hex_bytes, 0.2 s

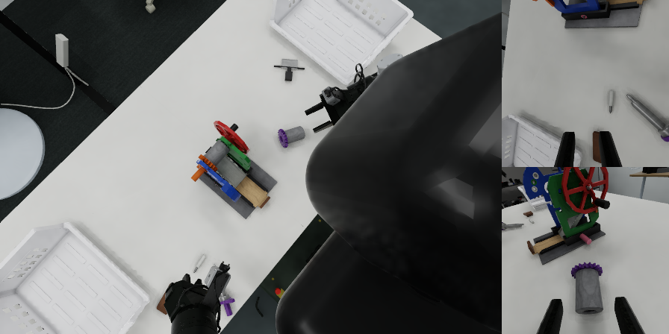R 188 844 307, -87 36 -35, -33 11 94, 54. L -140 734 -139, -22 84 50, 79 46 -42, 25. Camera 932, 0 98 19, 100 0 0

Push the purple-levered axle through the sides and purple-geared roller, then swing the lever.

80080080080080080064E7F681F7E5800800800BBA
